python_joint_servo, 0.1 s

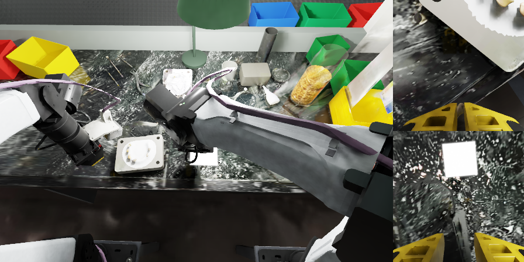R joints 49 107 81 -53 18 51, 289 11 87, 34 -6 -94, -7 -100 4, 25. L joints 8 87 59 -64 0 50, 239 287 80, -3 0 -100, -67 -74 2, 5. Camera 56 -1 559, 49 2 -87, 3 -100 -1
right.servo_j([0.859, 1.871, 1.407, -0.920, 0.308, 0.895])
right.gripper.move(0.025)
left.servo_j([0.141, 1.518, 1.024, -1.109, -0.005, 0.877])
left.gripper.move(0.005)

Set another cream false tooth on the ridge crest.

right.servo_j([0.743, 1.769, 1.255, -0.781, 0.222, 0.645])
right.gripper.move(0.026)
left.servo_j([0.003, 1.489, 1.038, -1.135, -0.009, 0.807])
left.gripper.move(0.001)
